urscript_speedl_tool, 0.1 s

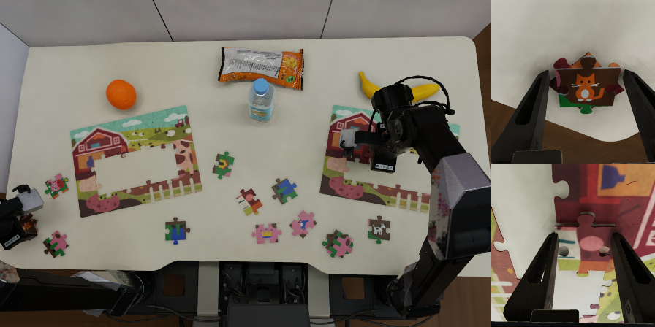R 268 832 179, 0 100 0, 18 0 98, 44. L -579 833 14, 1 100 0, 58 0 -82, 62. Camera 849, -5 98 19, 100 5 0

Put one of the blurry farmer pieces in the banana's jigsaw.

speedl(in_tool([0.000, 0.000, 0.000, 0.00, 0.00, 0.00]), a=5) # right
rq_move(102) # right
speedl(in_tool([-0.001, -0.004, 0.015, -0.06, -0.04, -0.01]), a=5) # left
rq_move(93) # left
